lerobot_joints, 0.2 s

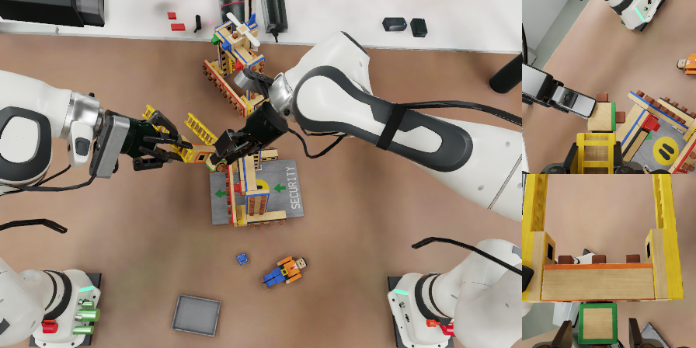R joints 62 1 -12 -110 52 123 -2, 286 56 421, -29 68 -67, 31 -60 -74, 52. L joints -39 -37 -1 -145 -59 132 135, 289 141 452, 1 -81 -59, -61 46 -64, 31. Camera -12 -4 1117, 35 -4 -93, 0 -100 4
{"right_j1.pos": 62.1, "right_j2.pos": 0.7, "right_j3.pos": -11.7, "right_j4.pos": -110.4, "right_j5.pos": 51.9, "right_j6.pos": 122.6, "right_j7.pos": -1.6, "right_grip.pos": 58, "left_j1.pos": -39.4, "left_j2.pos": -37.0, "left_j3.pos": -0.5, "left_j4.pos": -145.1, "left_j5.pos": -58.7, "left_j6.pos": 132.1, "left_j7.pos": 135.4, "left_grip.pos": 35}

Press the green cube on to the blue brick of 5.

{"right_j1.pos": 62.7, "right_j2.pos": 2.2, "right_j3.pos": -10.8, "right_j4.pos": -110.2, "right_j5.pos": 53.0, "right_j6.pos": 124.6, "right_j7.pos": -2.1, "right_grip.pos": 58, "left_j1.pos": -39.4, "left_j2.pos": -37.0, "left_j3.pos": -0.5, "left_j4.pos": -145.1, "left_j5.pos": -58.7, "left_j6.pos": 132.1, "left_j7.pos": 135.4, "left_grip.pos": 0}
